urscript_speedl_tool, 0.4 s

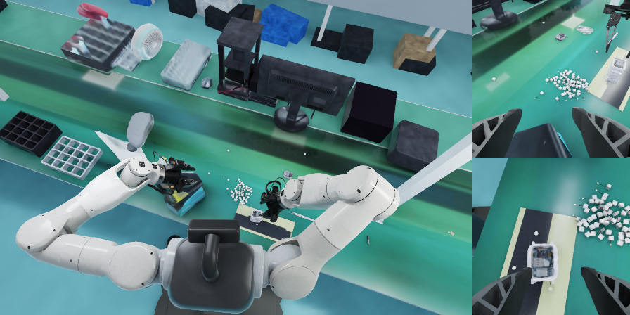R 135 1124 386, -47 88 5, 12 0 99, 52. L -153 1017 491, 72 65 26, 33 0 -94, 51. Camera 1219, 2 87 49, 100 -2 0

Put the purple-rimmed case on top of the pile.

speedl(in_tool([-0.148, 0.238, -0.031, -0.08, -0.01, 0.16]), a=5) # right
rq_move(93) # right
speedl(in_tool([0.000, 0.000, 0.000, 0.00, 0.00, 0.00]), a=5) # left
rq_move(93) # left
